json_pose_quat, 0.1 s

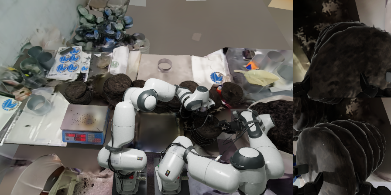R 270 -534 232, 17 58 -80, -39 -70 -59, 65. L 326 -418 229, -23 -22 -95, -39 -87 30, 90. Camera -189 16 1408, 53 -1 -85, -1 -100 0
{"right": {"position": [0.270, -0.534, 0.232], "rotation": [0.319, -0.922, 0.219, -0.014], "gripper": 0.065}, "left": {"position": [0.326, -0.418, 0.229], "rotation": [0.135, 0.963, -0.214, -0.088], "gripper": 0.090}}

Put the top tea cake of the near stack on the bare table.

{"right": {"position": [0.276, -0.507, 0.241], "rotation": [0.330, -0.917, 0.224, -0.010]}, "left": {"position": [0.311, -0.441, 0.231], "rotation": [0.163, 0.961, -0.200, -0.098]}}
